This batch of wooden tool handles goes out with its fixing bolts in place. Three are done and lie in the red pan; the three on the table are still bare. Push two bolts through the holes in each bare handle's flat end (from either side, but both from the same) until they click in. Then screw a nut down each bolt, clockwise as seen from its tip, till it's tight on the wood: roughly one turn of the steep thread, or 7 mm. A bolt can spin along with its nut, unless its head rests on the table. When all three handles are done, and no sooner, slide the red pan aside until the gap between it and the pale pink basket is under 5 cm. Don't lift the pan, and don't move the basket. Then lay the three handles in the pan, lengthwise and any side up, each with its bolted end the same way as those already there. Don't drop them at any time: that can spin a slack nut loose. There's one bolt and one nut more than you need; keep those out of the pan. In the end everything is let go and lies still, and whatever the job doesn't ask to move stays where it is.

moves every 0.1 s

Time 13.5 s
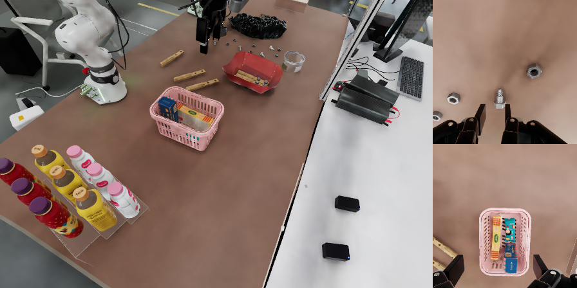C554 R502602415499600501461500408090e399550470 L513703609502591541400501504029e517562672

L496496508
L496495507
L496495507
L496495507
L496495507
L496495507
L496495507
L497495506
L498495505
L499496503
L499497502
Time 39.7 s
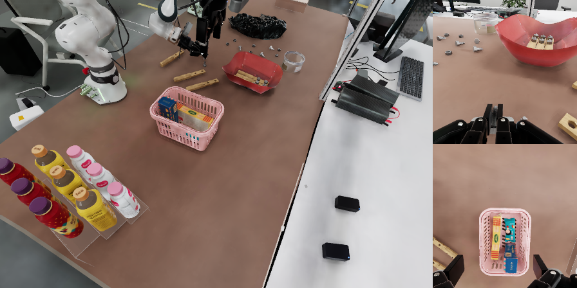C554 R502602415499600501461500408090e399550470 L500704561589543483482499402010e478588647

L501494504
L500495504
L499497504
L499497505
L499498505
L499498505
L499498505
L499498505
L499498505
L499498505
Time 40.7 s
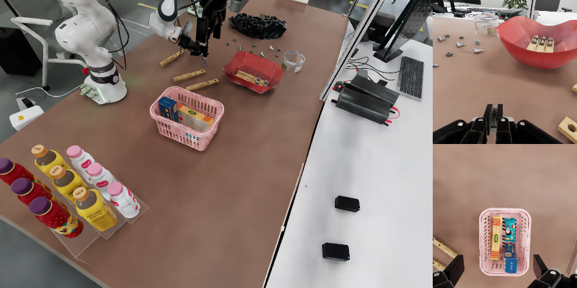C554 R502602415499600501461500408090e399550470 L500703561589543483482499402010e478587647

L499498505
L500499505
L500500505
L500500504
L500500502
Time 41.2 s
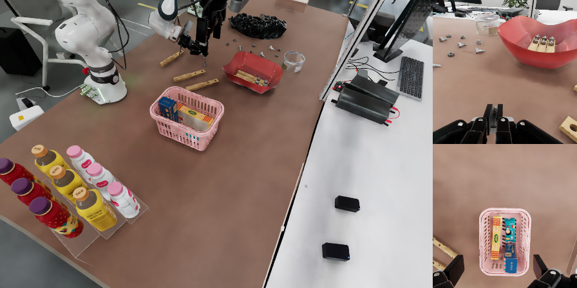C554 R502602415499600501461500408090e399550470 L500702562589544484482500402010e479586648

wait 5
L500507499
L500512498
L500516498
L500519498
L500520497
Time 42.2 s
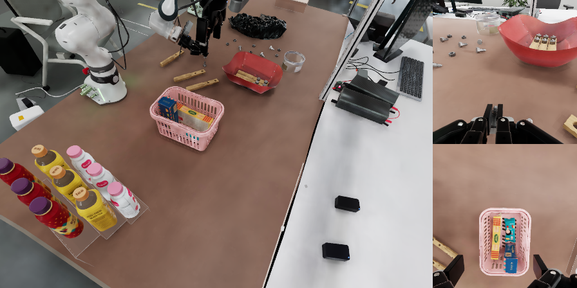C554 R502602415499600501461500408090e399550470 L500703563589544485482501402010e478587647

L500520496
L499519494
L499518493
L499516492
L499514491
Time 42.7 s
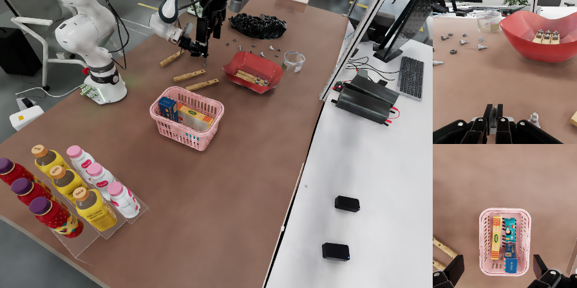C554 R502602415499600501461500408090e399550470 L500706564589544485482503402010e478588647

L499512490
L499511490
L499510490
L500507492
L500505493
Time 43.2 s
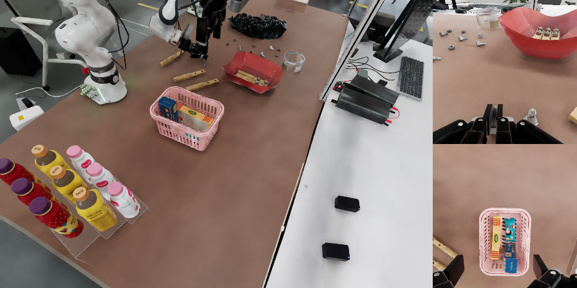C554 R502602415499600501461500408090e399550470 L500708563588545485483502402010e478590646

L500503494
L501503494
L501503494
L501503494
L501503494
L500503495
L500503496
L499503497
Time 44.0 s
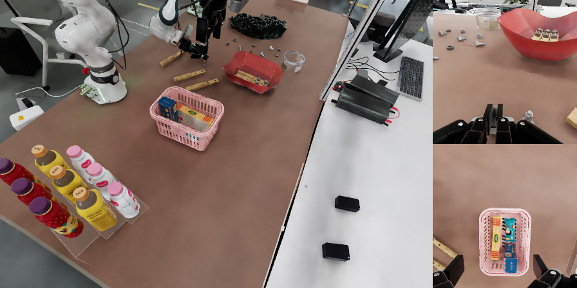C554 R502602415499600501461500408090e399550470 L500708562588544485483500401010e478590645

L499503498
L498503499
L498503499
L498503499
L498503499
L498503500
L498503500
L499503500
L499503500
L499503500
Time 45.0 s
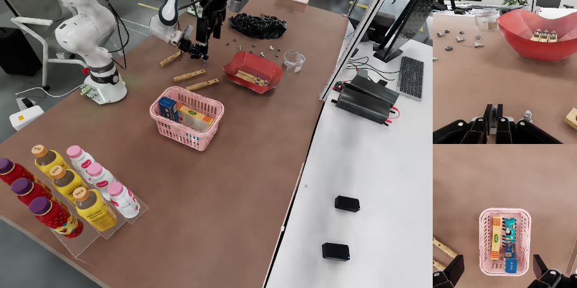C554 R502602415499600501461500408090e399550470 L500708562589543484482500402010e478591645

L499502500500500500519
L500501500500500500519
L500501500500500500519
L501498500500500499509
L502493499
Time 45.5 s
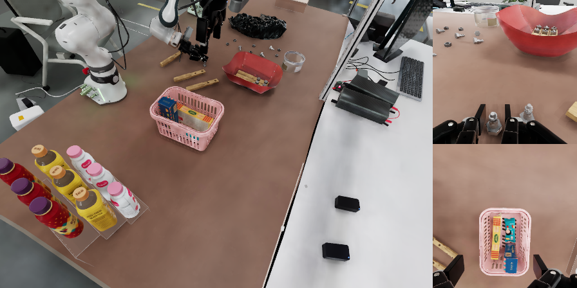C554 R502602415499600501461500408090e399550470 L500711562588544484482500402029e478592645

L502490499
L502475499
L502462500
L512450508509502504500
L523441517519505509500
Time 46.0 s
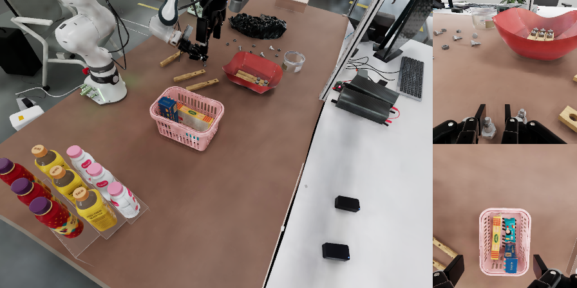C554 R502602415499600501461500408090e399550470 L500707560588545483481502402029e480589646

L538449531532509517500
L550462544540512523500
L557474553544515527500
L557482558544518529500
L552486559542521531500
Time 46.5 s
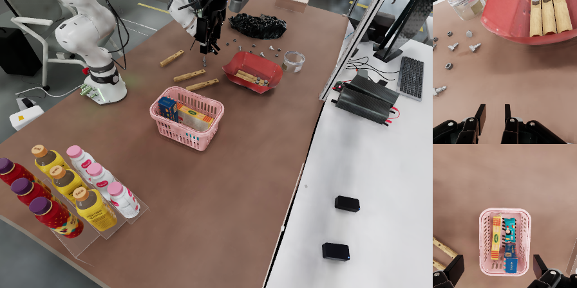C554 R502602415499600501461500408090e399550470 L518699568569573499459538417029e497573656

L546488558539524532500
L541488554535525532500
L526487543525519524500
L526488542524520525500
L523489542523523527500
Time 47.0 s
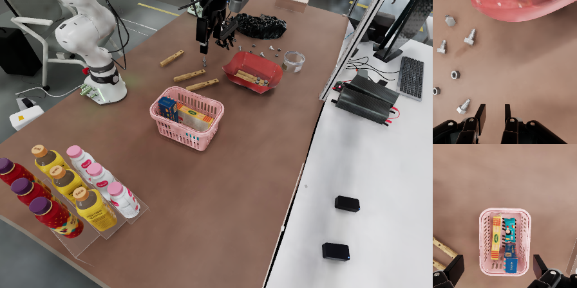C554 R502602415499600501461500408090e399550470 L535700581541590517426543448029e513567664

L515488536519519523500
L524487538519520526500
L526485538519521528500
L528484538520524532500
L526487533517522531500
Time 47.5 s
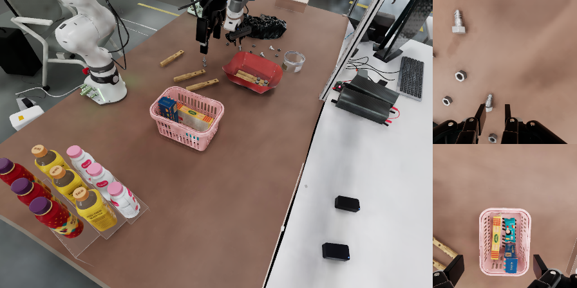C554 R502602415499600501461500408090e399550470 L548699592517594531405524479029e523567668

L521492528515519530500
L509502519511514524500
L499509513508510518500
L491508507505507512500
L486504505504505509500
